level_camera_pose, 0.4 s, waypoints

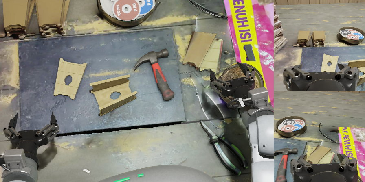R 257 1049 378, -18 59 79, 97 -4 25, 83. L -282 1026 232, -7 59 81, 100 0 8, 97. Camera 1252, 0 96 28, 100 0 0
R564762344482559579597496525083 L430757308493559581600500508097

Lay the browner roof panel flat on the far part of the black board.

R551783355518572568598491484081
